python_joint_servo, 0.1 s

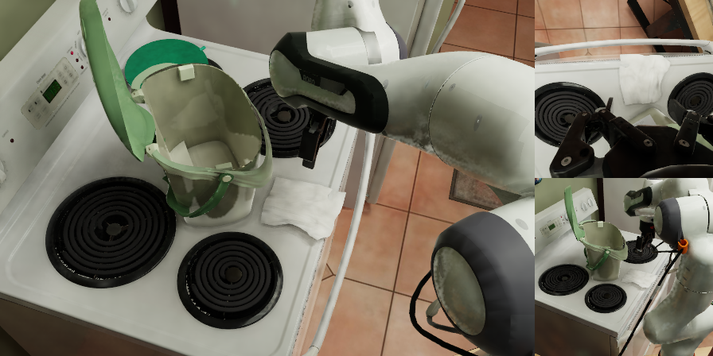R joints 8 -8 -8 -126 3 117 -54, 494 7 134, -6 7 -100, -77 63 9, 89. Camera -76 288 911, 56 -18 -81, -29 -96 2
arm.servo_j([0.138, -0.131, -0.139, -2.206, 0.056, 2.035, -0.934])
arm.gripper.move(0.089)

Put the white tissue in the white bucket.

arm.servo_j([0.135, -0.110, -0.144, -2.283, 0.054, 2.146, -0.992])
